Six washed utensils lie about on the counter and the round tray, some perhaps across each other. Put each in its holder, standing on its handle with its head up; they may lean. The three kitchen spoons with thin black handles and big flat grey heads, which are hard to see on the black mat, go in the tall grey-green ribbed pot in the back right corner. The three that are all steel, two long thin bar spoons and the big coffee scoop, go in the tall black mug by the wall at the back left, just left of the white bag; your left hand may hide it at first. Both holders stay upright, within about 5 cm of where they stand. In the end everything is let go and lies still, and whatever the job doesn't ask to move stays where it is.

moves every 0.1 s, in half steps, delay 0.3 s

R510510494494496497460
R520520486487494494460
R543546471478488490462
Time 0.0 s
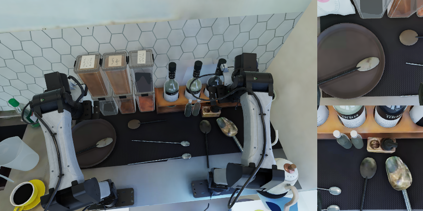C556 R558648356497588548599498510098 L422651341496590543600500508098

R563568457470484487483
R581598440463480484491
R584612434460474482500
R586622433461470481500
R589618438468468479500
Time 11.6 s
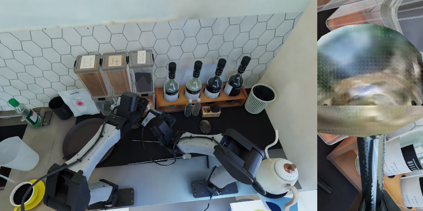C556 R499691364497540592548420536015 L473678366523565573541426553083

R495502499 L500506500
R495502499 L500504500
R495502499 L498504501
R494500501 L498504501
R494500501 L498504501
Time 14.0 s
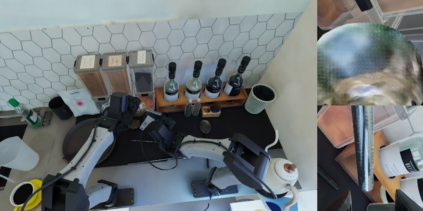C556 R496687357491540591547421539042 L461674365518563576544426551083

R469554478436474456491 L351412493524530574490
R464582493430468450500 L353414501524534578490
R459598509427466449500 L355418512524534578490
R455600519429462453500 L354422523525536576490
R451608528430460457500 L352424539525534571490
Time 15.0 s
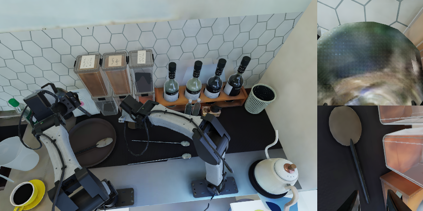C556 R470697364490589545503455589027 L388654365487547587591471529083

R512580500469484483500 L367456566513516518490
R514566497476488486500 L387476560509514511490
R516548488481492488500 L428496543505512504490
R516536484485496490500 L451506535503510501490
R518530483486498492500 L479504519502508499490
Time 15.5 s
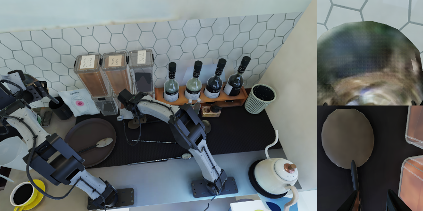C556 R467711370494595530490469595027 L358647378485538591596484522083

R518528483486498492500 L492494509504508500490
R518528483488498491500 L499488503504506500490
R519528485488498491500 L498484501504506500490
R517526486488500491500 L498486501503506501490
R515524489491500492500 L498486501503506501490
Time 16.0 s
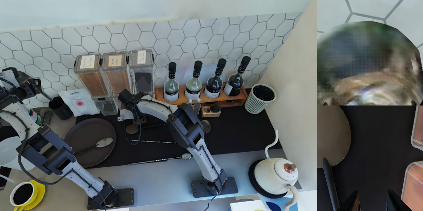C556 R467713371494596528487471595027 L350649383488538592597484520083

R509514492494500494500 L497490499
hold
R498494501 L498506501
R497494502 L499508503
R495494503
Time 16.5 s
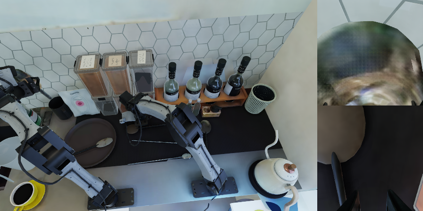C556 R469717369499597523486477596027 L350646383489536593597484517083

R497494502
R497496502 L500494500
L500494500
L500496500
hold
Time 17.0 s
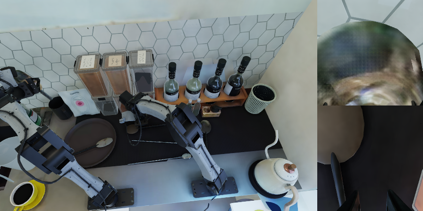C556 R469717369498597523486477596027 L349648383490537592597483517083

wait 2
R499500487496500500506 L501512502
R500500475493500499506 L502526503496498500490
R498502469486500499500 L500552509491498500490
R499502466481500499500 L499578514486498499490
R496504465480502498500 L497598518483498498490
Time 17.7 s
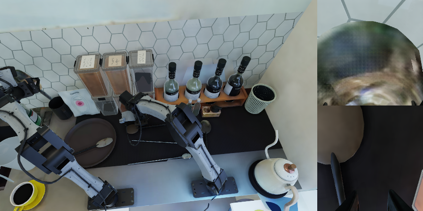C556 R469717369498597523486477596030 L349648383490537593597484517083

R495512464477502497500 L497614523483498498490
R500532463481502495500 L497622523483498498490
R503546464485502495500 L496618521484498500490
R505550472490502494500 L494598517489498501490
R505550476491502496500 L495580515493498504490
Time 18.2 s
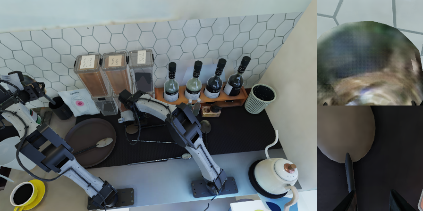C556 R468715365498599515486485598032 L349662385491544589597483518083

R503546485495502499500 L498564513
R502544487 L497556511
R501542490 L499552510
R500538491 L500552509
R500534491 L502542508
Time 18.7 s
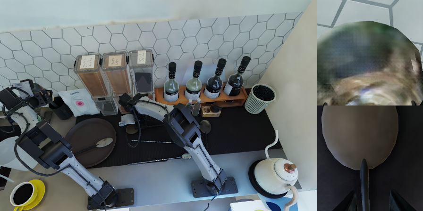C556 R469720363499599511486489598032 L349675387491549587597484519083

R503530489 L504532507
R505528488494500497500 L503524505
R504526486494500497500 L505522504
R504526486494500497500 L504524502
R505524488495500496500 L504522502
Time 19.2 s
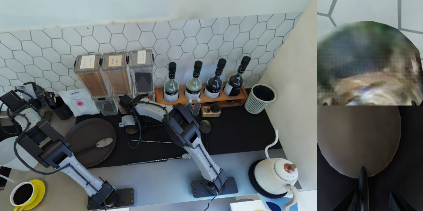C556 R468722363499599512486488598032 L348679388491548587597485519083

R505520488 L503514501
R504516491 L500508500
R504516491
R504516491
R504516491
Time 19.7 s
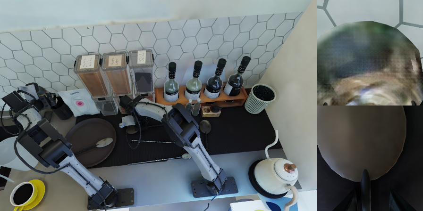C556 R468723363499599511486489598032 L349682388490549587597485519083

R504516491
R504516491496502498468 L500500500499500498514
R504516491496502498468 L500500500499500498510
R503514494498502497487 L500500500499500498509
R504512495498500497494
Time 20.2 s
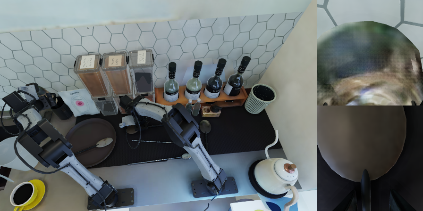C556 R468723362499599511486489598023 L349682388490549587597485519083

R504512495498500497494
R504512495499500498494
R505494493 L505494488
R508476491 L511490475
R524438489 L523480452
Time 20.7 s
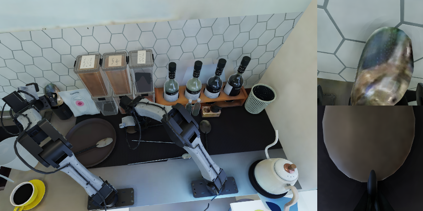C556 R469724362499599511486489598007 L349682388490549587597485519093

R536402491500502500494 L539470432
R570360494508514507494 L556450404493512508500
R593320505519526517494 L564434390489524518500
R616298521532538528494 L576446387477540525460
R623300538540548535494 L590476387466552526460
R633324539543552535494 L598508393457560522463
R634346541545554534494 L597518399453562522483
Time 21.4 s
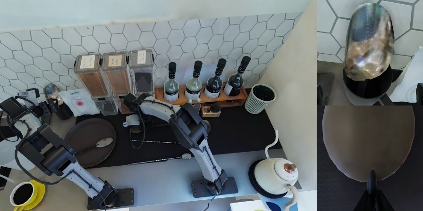C556 R480708359498599512495488599007 L356677373493554584599492514075

R637360546548556535494 L594516403454564524491
R639360550550558536494 L591514405453564527500
R643362552553560536494 L586516405454562529500
R644362554556560537494 L584518409452562529500
R646368555556558537494 L582522414452562529500
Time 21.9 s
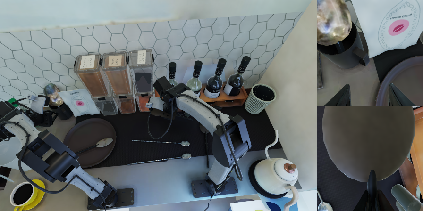C556 R509685364489593534534471590007 L370681358510574566597506478038

R646372555557558539494 L580526418452564529500
R646374555559556538494 L577536417451562528500
R645374553560556537494 L575548413449560527500
R646374555562554536494 L572562413448558525500
R647372556563554533494 L567568416449558527500
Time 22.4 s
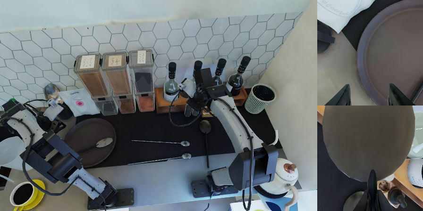C556 R538671372493582557570463562007 L380686348513589543583514445038

R649374555563552531494 L557582422451554528500
R650372557565552530494 L547590429456552528500
R655378561563550526494 L528586445469536522500
R659376566562550524494 L515578457480522518500
R663370568564548519494 L501556474491510512500
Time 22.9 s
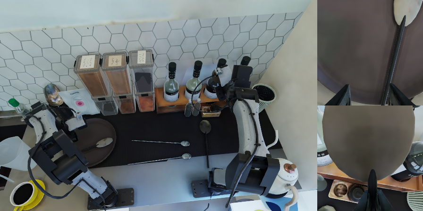C556 R573660382508564576595472514007 L394703335508599507552502414038

R665362567563546514494 L499542482495506507500
R666368564558536508494 L502522487
R665374563550528504494 L509516483495502499500
R647388556542516497494 L513512479492502498500
R627400549534508492494 L517510474490502494500
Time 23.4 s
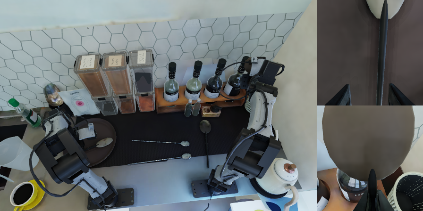C556 R606656394525552582597491477007 L394714333499600502543502410038

R587412536528500489494 L518510471490502494500
R562418527524498486494 L520510470489502493500
R530418513522498485494 L517506474490500494500
R515412505522498483494 L512502481493500495500
R509408500522500483494 L509498488
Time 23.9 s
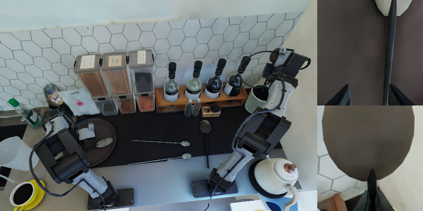C556 R630655404530546584595498467007 L394715332499600502543502410038

R511406499522500483494 L505498493
R511408499521500484494 L502498496
R510410497521500484494
R510416497519500485494
R508434493515502487494
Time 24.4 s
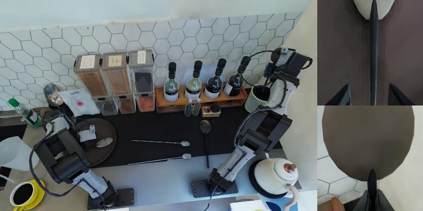C556 R631655405529546584595499468007 L396716330501600498543498410038

R502452492508502491494
R496466493506500494494
R496476493
R497490495
hold
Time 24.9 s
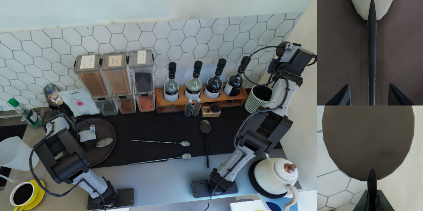C556 R633646405531537587595496468007 L396716330501600498543498410038

R500508500
R500510500
R500510500
R500510500
R500508500
R500508500
R500508500
R500508500
R500508500
R500508500
R500508500
R500508500
R501524495496500500494 L502510499
R501538490 L502520496
R500568484491502500494 L501530495
R499578482493504499494 L501534495500502500500
